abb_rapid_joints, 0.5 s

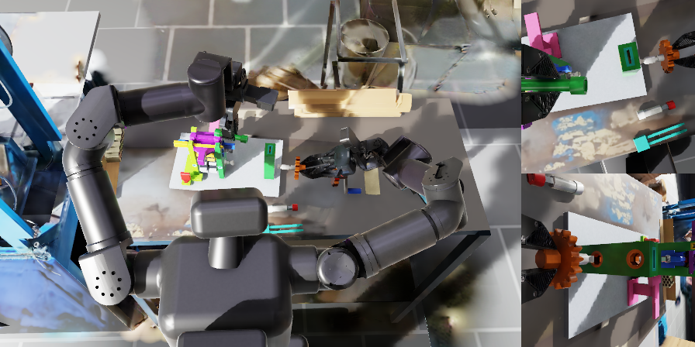R joints 65 -113 -31 -91 -69 -26 51, 434 -219 59, 10 86 -50, 99 -12 0, 22. L joints -128 17 -99 -98 37 60 -83, 428 1 258, 1 -1 -100, -95 31 -1, 14. Camera -323 -65 1276, 52 -1 -85, -2 -100 0
T_ROB_R: MoveAbsJ [65.0,-112.6,-30.7,-91.1,-68.9,-25.8,50.9], vmax, fine, tool0;
T_ROB_R: g_MoveTo 21.8;
T_ROB_L: MoveAbsJ [-128.2,17.1,-99.2,-98.2,36.9,59.5,-82.9], vmax, fine, tool0;
T_ROB_L: g_MoveTo 13.7;

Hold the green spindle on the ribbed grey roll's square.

T_ROB_R: g_MoveTo 8.9;
T_ROB_L: MoveAbsJ [-121.2,12.5,-98.5,-100.6,37.0,60.0,-75.7], vmax, fine, tool0;
T_ROB_L: g_MoveTo 0.0;
